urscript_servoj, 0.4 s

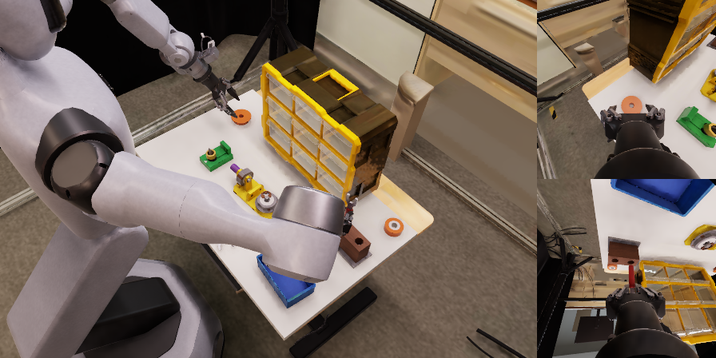R joints -131 -30 45 109 -81 -28 -22, 519 -315 155, 79 21 -57, -25 97 0, 18. L joints 147 45 -59 -77 -96 -1 10, 574 281 51, 44 -36 -82, -64 -77 0, 87. Camera -55 -728 1128, 38 50 -78, 79 -61 0
servoj([-2.2939, -0.5286, 0.7784, 1.9021, -1.4158, -0.4868, -0.3902]) # right
rq_move(205) # right
servoj([2.5612, 0.7832, -1.0307, -1.3517, -1.6767, -0.0233, 0.1696]) # left
rq_move(7) # left

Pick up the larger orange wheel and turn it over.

servoj([-2.3511, -0.4914, 0.8464, 1.8892, -1.4579, -0.4541, -0.3995]) # right
rq_move(255) # right
servoj([2.6216, 0.8192, -1.0488, -1.2993, -1.6918, -0.0446, 0.1712]) # left
rq_move(6) # left
